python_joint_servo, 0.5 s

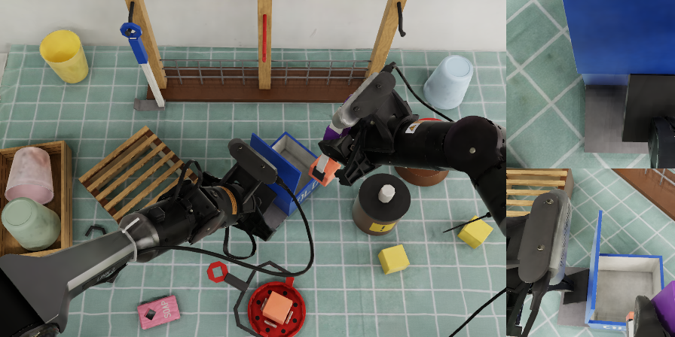R joints 15 82 -67 39 47 -54, 339 -99 215, 41 58 -70, 78 -63 -6, 30. L joints -43 99 -57 5 22 -7, 302 19 56, 37 -33 -87, -67 -74 0, 0. Camera -4 -1 862, 41 2 -91, 2 -100 -2
right.servo_j([0.270, 1.436, -1.167, 0.686, 0.820, -0.950])
right.gripper.move(0.030)
left.servo_j([-0.757, 1.720, -1.000, 0.094, 0.386, -0.128])
left.gripper.move(0.000)

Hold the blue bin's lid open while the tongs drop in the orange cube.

right.servo_j([0.312, 1.629, -1.128, 0.871, 0.665, -1.043])
right.gripper.move(0.023)
left.servo_j([-0.756, 1.723, -0.997, 0.089, 0.393, -0.126])
